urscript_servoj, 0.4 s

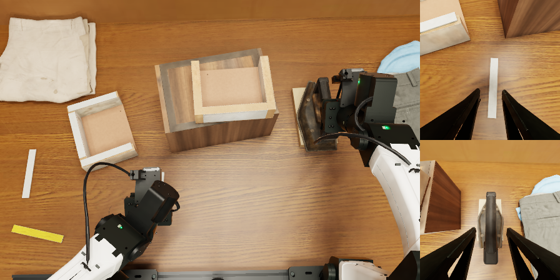R joints -4 81 56 -26 -3 -4, 377 -265 167, 63 1 -78, 3 -100 1, 54. L joints -39 57 20 -27 -20 -34, 199 162 51, 53 -1 -85, -1 -100 0, 38. Camera 27 23 907, 35 0 -94, -2 -100 -1
servoj([-0.0660, 1.4169, 0.9802, -0.4606, -0.0507, -0.0739]) # right
rq_move(109) # right
servoj([-0.6820, 0.9941, 0.3530, -0.4754, -0.3423, -0.5881]) # left
rq_move(151) # left

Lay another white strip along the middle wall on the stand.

rq_move(107) # right
servoj([-0.6932, 0.9922, 0.3651, -0.4752, -0.3541, -0.5693]) # left
rq_move(154) # left
